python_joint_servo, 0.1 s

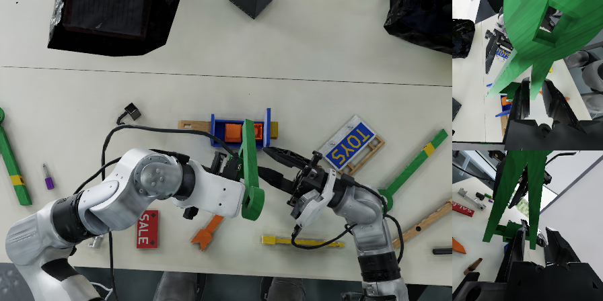R joints -27 -34 14 6 11 -37 45, 295 -27 172, 32 94 11, 63 -29 72, 32. L joints -68 60 -35 -29 -39 48 -61, 235 6 179, 0 -72 -69, -96 20 -21, 16. Camera 145 19 834, 24 2 -97, 10 -100 0
right.servo_j([-0.464, -0.599, 0.249, 0.096, 0.187, -0.647, 0.783])
right.gripper.move(0.032)
left.servo_j([-1.190, 1.039, -0.618, -0.503, -0.674, 0.838, -1.065])
left.gripper.move(0.016)

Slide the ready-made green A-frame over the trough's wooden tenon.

right.servo_j([-0.499, -0.557, 0.280, 0.091, 0.131, -0.598, 0.747])
left.gripper.move(0.000)
